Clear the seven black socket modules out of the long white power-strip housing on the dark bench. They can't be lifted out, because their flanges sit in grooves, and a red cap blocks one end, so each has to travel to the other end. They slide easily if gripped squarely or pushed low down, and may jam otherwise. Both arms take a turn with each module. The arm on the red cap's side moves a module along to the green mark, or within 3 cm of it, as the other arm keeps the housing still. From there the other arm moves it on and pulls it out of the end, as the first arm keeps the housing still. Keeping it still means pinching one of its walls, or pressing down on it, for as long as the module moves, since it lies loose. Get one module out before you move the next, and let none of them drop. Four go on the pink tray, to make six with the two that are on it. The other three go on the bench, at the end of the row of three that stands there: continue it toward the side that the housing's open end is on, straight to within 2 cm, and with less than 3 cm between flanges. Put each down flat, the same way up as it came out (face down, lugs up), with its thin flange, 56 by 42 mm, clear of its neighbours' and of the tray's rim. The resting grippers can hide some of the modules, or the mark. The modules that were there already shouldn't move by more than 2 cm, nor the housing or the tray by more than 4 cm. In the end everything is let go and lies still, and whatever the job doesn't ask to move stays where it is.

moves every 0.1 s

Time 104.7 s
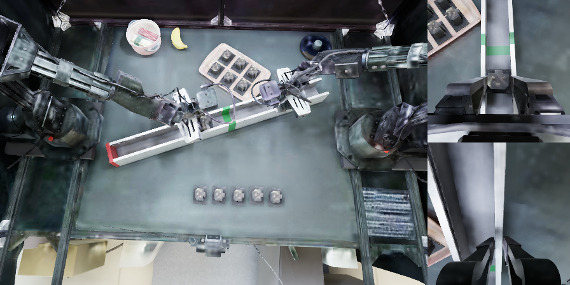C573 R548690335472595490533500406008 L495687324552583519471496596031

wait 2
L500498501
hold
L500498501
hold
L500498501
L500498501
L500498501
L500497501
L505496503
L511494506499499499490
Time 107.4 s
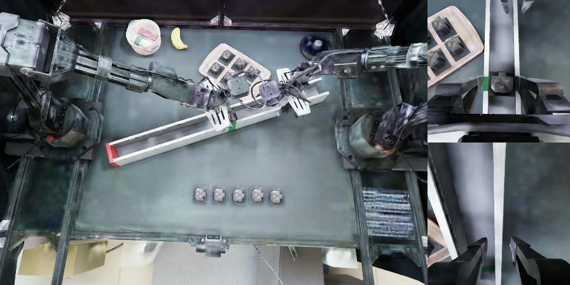C573 R548691334472595490533500406025 L515687332552583519468499595048

R497490502500500500528 L495490496
R493482503500500500528 L485493492
R476481504501501501516 L466500487
R460485504 L453505482
R448492499 L445505483500503501479
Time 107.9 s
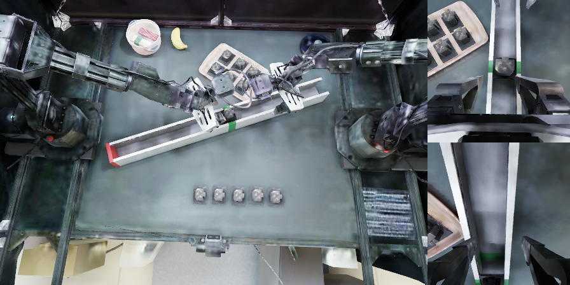C573 R540686336472596491532500405052 L504684330555582519466501594044

R443497496 L442507487500503502479
R442499490 L444509492500502502488
R442498485 L447512493
R453498484 L462520493501503502500
R462498486 L475526493501503502500
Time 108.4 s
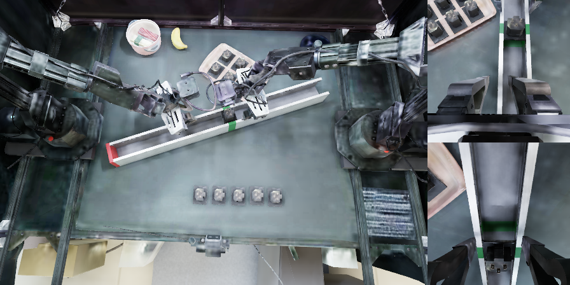C573 R519686332473596491532500405052 L486684329555581519466502594028

R477498493 L485523494501503503500
R488496497 L490516494501503504500
R493495500 L492514495501503504500
R495495500 L492514495501502504500
R495496499 L492514495501502504500
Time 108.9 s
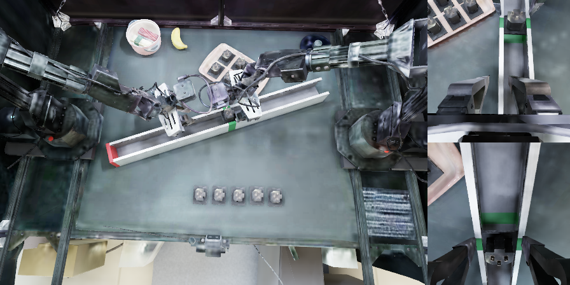C573 R514687331473596491532500405052 L484687328556580518467501594028

R495496499 L493512494500502504500
R496496499 L494510496500501503500
R498498500 L497505498
L498504500
L499502500
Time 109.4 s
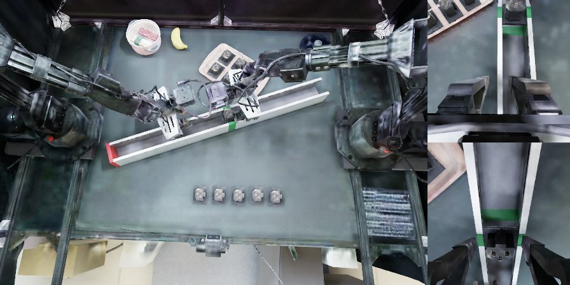C573 R513686331472596491532501405052 L482690327554582518468500595028

hold
hold
hold
hold
hold
R499500500500500500472 L500499500500500500472
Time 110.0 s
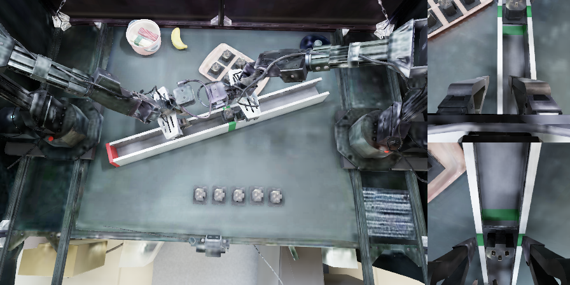C573 R513686331472596491533501405046 L482690327554582518468500595021

R500500500500500500472 L500500500500500501472
R500500500500500500483 L500500500500500501485
R500500500500500500493 L500500501500500500493
R500500500500500500493 L501499501500500500493
R500500500500500500493 L500500501500500500493
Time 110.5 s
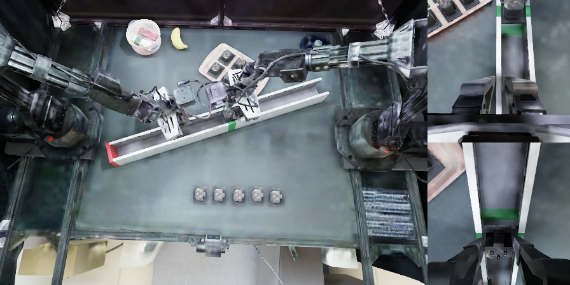C573 R513686331472596491533501405031 L482690327554582518469500595008

R509501503
R517501506
R537500512
R552500520
R562500523
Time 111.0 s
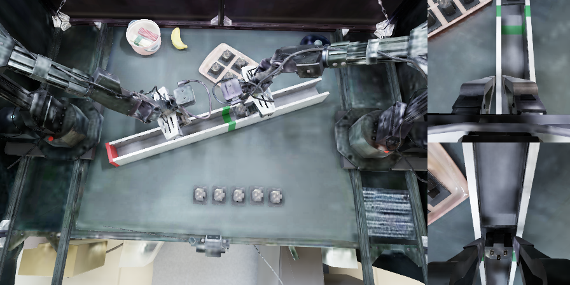C573 R525685334472595491534501406031 L482690327554582518469500595008

R565501523
R568502524
R568502523
R569502522
R569503521
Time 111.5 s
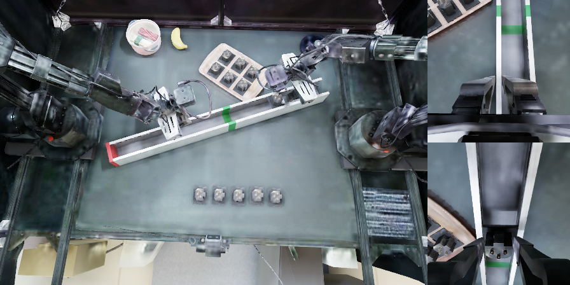C573 R553685344471595491535502406031 L482690327554582517469500595008

R568502522
R568503521498503499490
R569504520498503499490
R568504519497503499490
R566505516497502499490
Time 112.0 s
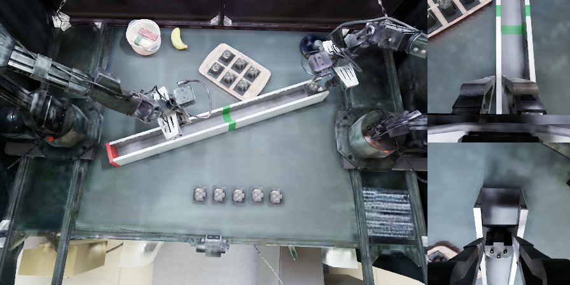C573 R582684354471595492535503406031 L482690327554582518469500595008

R562504515497502499490
R548504510497502499490
R536504505497502500490
R519504501497501500490
R509504498496501500490
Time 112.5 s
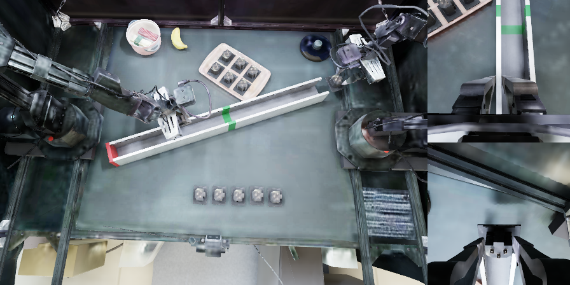C573 R599684359472596493532502405031 L482690327554582518469500595008

R506497488496500500490
R507489480497500500490
R503482468497502500490 L501499500500499500527
R498481457496504500490 L501499500500499500527
R476490450496505500490 L500499499500500500519
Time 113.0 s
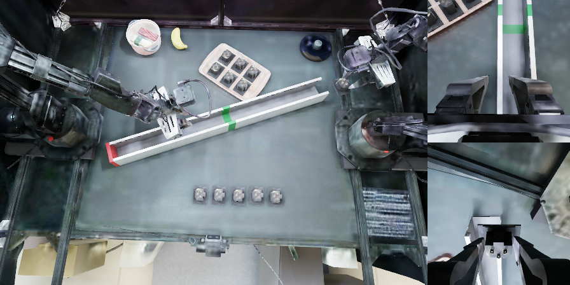C573 R599676350471596495528503404031 L481690327553583518468500595032

R456499448496505500490 L501499499
R442505446496503500490 L502488500500501499522
R439507446497504500490 L501477500500501499522
R445509441497504499490 L496461502500499499512
R451510438498504499490 L492450503
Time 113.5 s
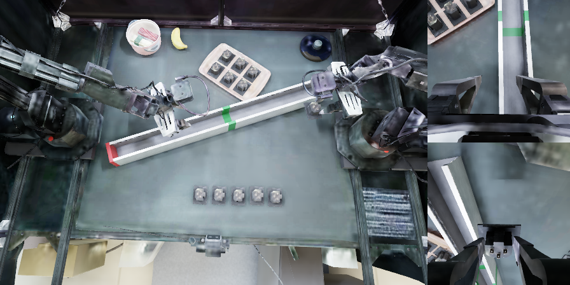C573 R573675327469595496515501401031 L480683328553583518469499595054

R464513432499504498490 L481450504
R473513429500504498490 L472454505
R484513425501503498490 L471465506
R492513425502503499490 L471477507
R497514424503504499490 L482490506
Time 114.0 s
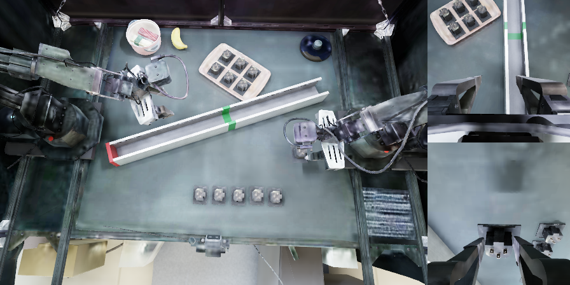C573 R563680295469595498502498400031 L470666329555582518469500595054

R498514424503504500490 L491497504
R499518433503502500490 L497501503
R498522442503501500490 L498502503
R498531464 L498502503
R498539481 L499502503
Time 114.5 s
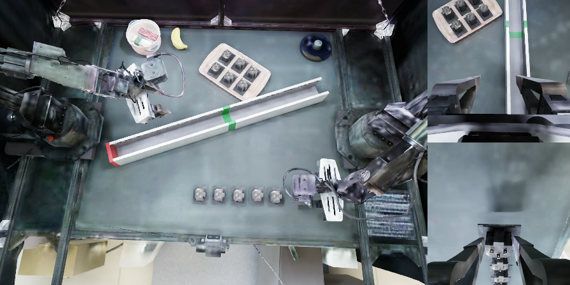C573 R562688269469595500497499400031 L468666329554582518468500595054

R498535495 L499501503
R501530502 L499501502
R503519505503499499490
R503512506503499499490
R504508506503499499490
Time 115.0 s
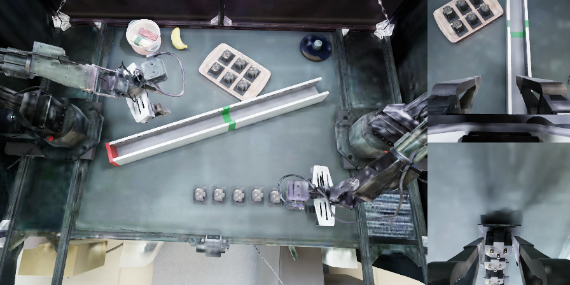C573 R561695267468595500497499400031 L468666330554582518468500595054

R505508506503499498490
R505508506503498498490
R505507506503499498490
R503505505
R502503504
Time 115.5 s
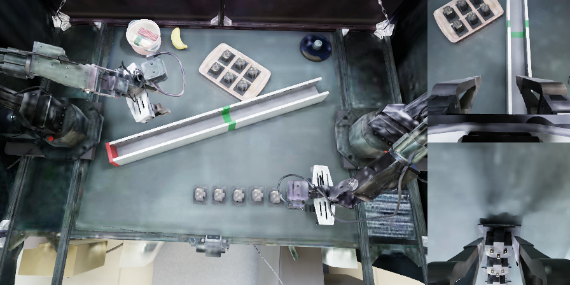C573 R562697268469595501497501400031 L468666330554582518468500595054

R501502502
R501501501
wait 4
R500502500
R500504500
R499503500499500500518
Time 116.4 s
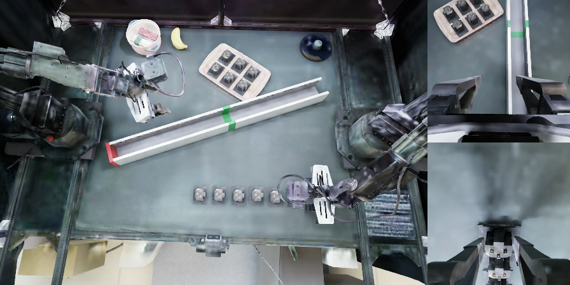C573 R562698269470595502498502400033 L468666330554582518468500595054

R499502499499500500518
R499501499499501501513
hold
hold
hold
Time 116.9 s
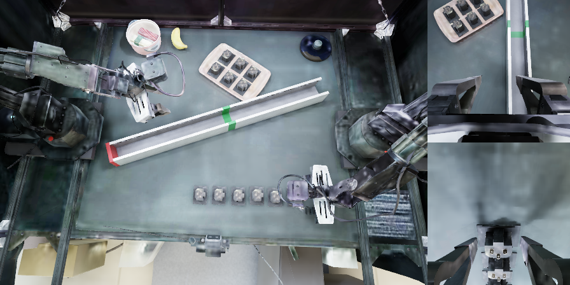C573 R562698268469595502498501400048 L468666330554582518468500595054

hold
R500491500
R500482500
R502463499
R502448497
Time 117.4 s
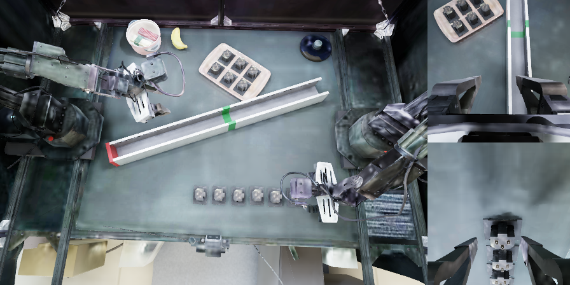C573 R563691270470595503497503400048 L468666330554582518468500595054

R509441495
R515441495
R516454495
R513464496
R506478496
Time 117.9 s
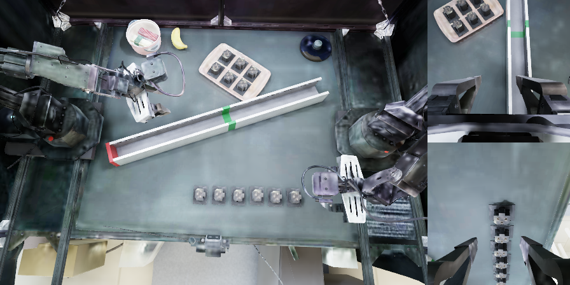C573 R570673269470595503497503400048 L468666330554582518468500595054

R500487496
R497492496
R497493495
R497493495
R497494495
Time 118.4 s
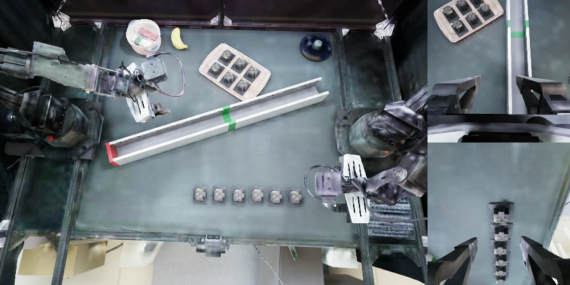C573 R570672269470595503497502400048 L468666330554582518468500595054

R497495496
R498497498
hold
hold
hold
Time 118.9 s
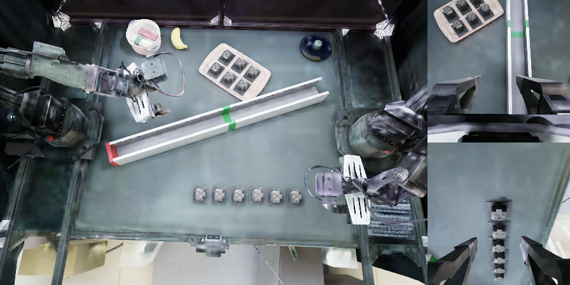C573 R569671268469595502497501400048 L468666330554582518468500595054

hold
hold
hold
hold
hold
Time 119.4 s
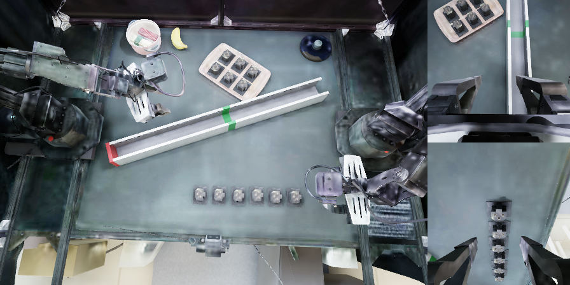C573 R569671268469595502497501400048 L468666330554582518468500595054

hold
hold
hold
hold
hold
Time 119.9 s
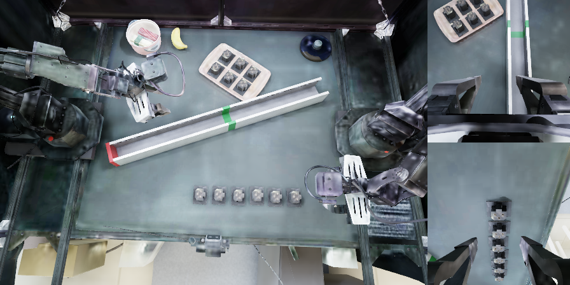C573 R569671268469595502497501400048 L468666330554582518468500595054

done
